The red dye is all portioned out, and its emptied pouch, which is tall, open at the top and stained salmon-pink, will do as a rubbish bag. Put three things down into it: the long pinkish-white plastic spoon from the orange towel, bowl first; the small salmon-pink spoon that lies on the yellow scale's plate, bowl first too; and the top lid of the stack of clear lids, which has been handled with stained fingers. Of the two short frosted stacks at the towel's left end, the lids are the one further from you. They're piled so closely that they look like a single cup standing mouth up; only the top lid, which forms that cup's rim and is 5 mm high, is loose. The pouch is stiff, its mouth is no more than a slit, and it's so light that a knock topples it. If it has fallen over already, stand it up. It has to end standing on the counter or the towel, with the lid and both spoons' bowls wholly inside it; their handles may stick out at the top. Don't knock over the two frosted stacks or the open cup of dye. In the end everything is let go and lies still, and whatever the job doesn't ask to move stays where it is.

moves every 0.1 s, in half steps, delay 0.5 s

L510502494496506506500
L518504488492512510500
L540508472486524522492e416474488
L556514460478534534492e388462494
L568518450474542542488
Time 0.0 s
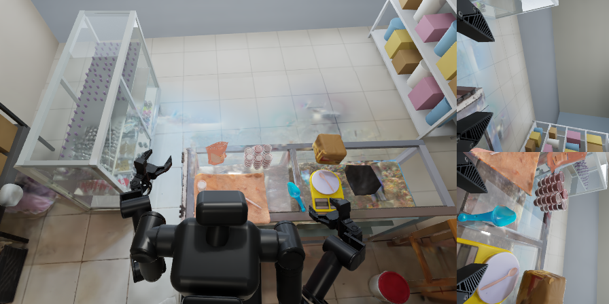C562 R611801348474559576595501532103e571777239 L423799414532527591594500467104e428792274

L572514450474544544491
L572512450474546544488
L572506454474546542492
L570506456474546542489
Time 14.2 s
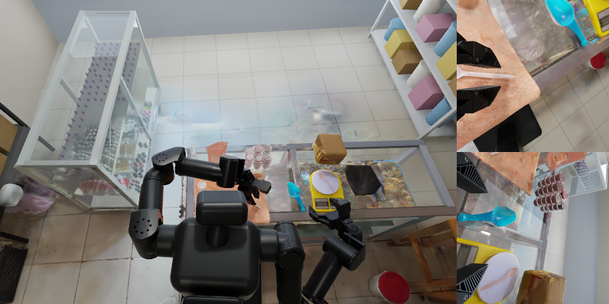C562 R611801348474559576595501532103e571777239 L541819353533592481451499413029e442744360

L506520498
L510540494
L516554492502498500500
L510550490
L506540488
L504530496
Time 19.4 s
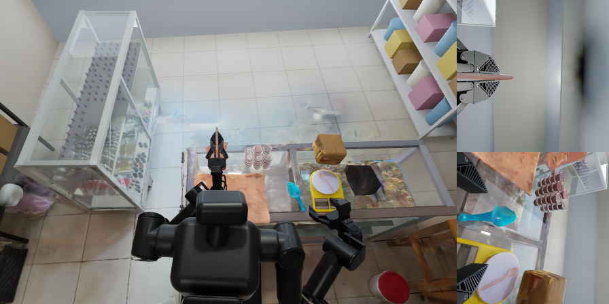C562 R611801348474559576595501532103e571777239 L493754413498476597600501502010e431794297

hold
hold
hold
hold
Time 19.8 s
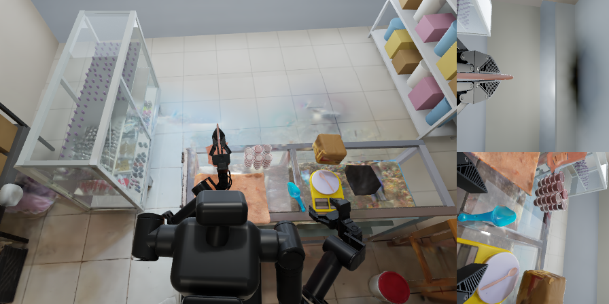C562 R611801348474559576595501532103e571777239 L494754418489471595599500512010e435793306

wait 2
L500510500
L500518500
L500538500
L500552500e482496510
L500566500e482494512
L502560502
L502562500
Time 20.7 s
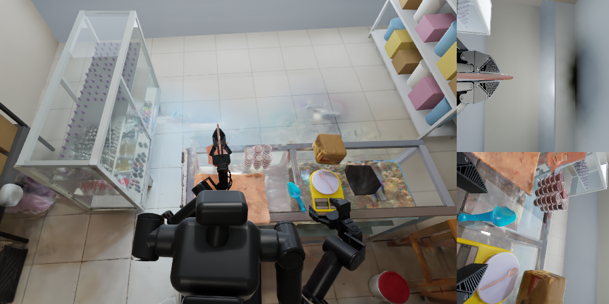C562 R611801348474559576595501532103e571777239 L494755418489470595599500511010e435793306

L502564500
L502560498
L502552498498498502491e500496512
L502534498e496496516
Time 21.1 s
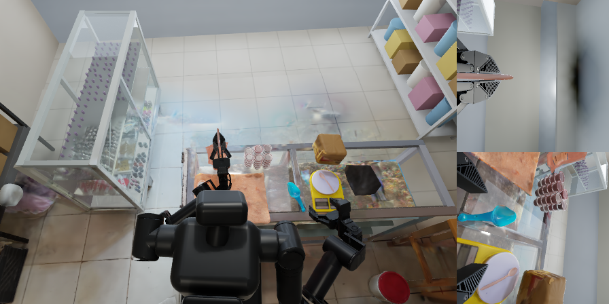C562 R611801348474559576595501532103e571777239 L494765418489470595599499511010e433792307

L504516502
L502506502
hold
hold
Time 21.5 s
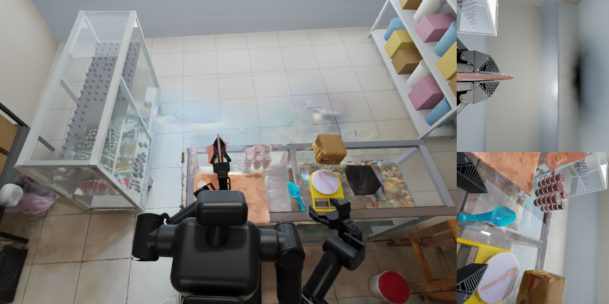C562 R611801348474559576595501532103e571777239 L494776419489470595599500511010e433792307

hold
L500498498500500500517
L500498498500500500517
L500498500500500500514
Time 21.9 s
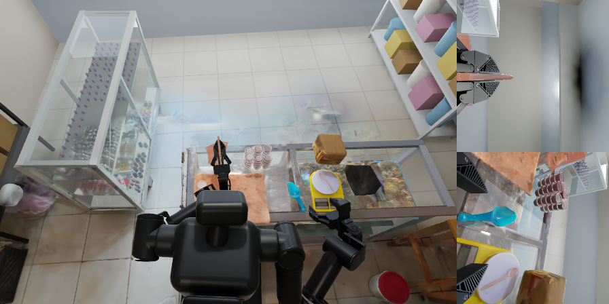C562 R611801348474559576595501532103e571777239 L494781418488471595599501512010e433792309

L500500500500500500506
L502496486
L504492474
L502486450496504500500e464498482
L498484434494508502500e448498470
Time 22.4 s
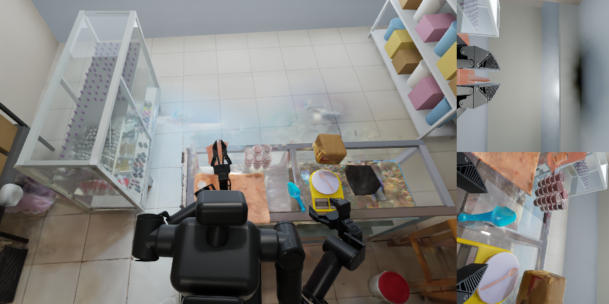C562 R611801348474559576595501532103e571777239 L495781418488470595599500512020e433792309

L476484436484526506509
L454494446474538510509
L426492450470544514515
L420492454466550516511
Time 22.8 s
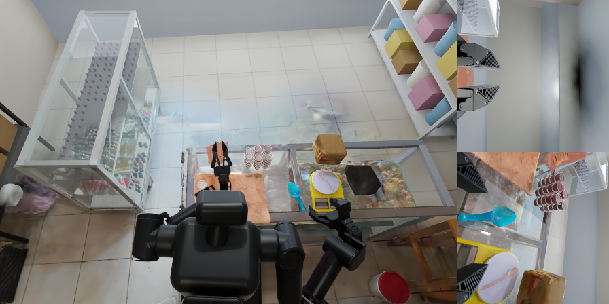C562 R611801348474559576595501532103e571777239 L495780416488470595599500512025e433792308

L416488454468550518515
L416490456468550518511e336280493
L418492456468552520516
L418494456468552522511
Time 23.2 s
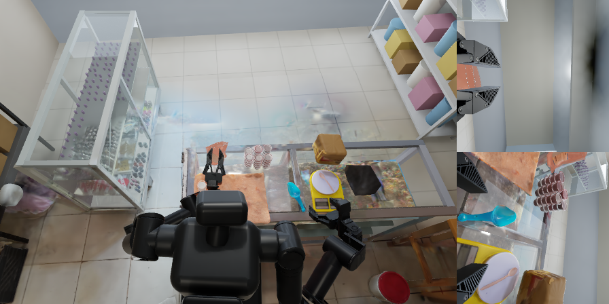C562 R611801348474559576595501532103e571777239 L490777403510485598599504491033e408784300

L424502460472548522513
L428504466474542522509
L444508480482526518508
L464500490490516512505
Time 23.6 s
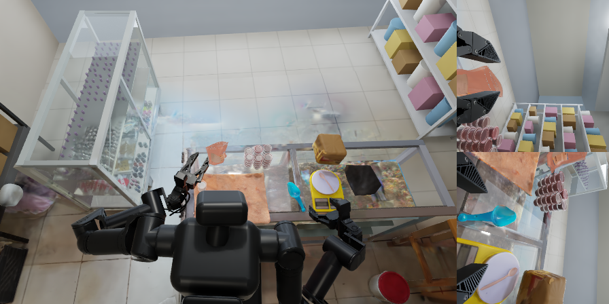C562 R611801348474559576595501532103e571777239 L477776396542509590590505457047e376756297

L484500496496508504500
L492498504
hold
hold
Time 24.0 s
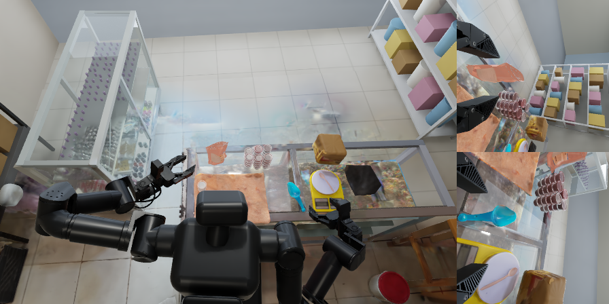C562 R611801348474559576595501532103e571777239 L464775387568531566569499428062e369702303

hold
R508504508492498496495
R518508516486498494495
R536516538472492486479
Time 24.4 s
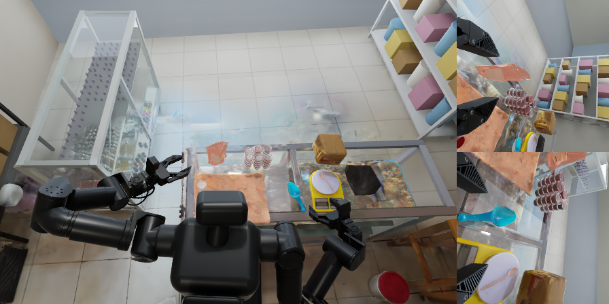C562 R611801348474559576595501532103e571777239 L459775386571537560564500423066e372693304

R552526554458490480481e666446559
R560526568450486476468e688420593
R564530568446484474476
R568530570446486474467
R570530568446486474477
R564524558452488476472
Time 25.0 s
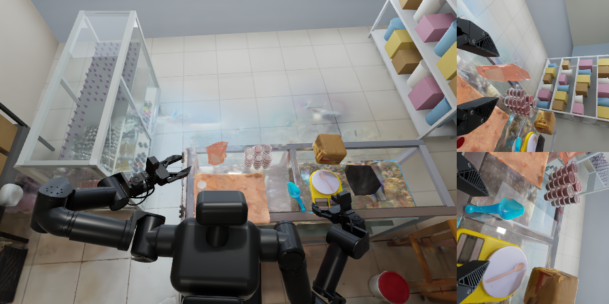C562 R618804353477572565594500534092e587773245 L459775386571537560564500423066e372693304

R562516550460492478482
R546508536474496484485
R534500530482496488492e494488576
R520494522492498494495
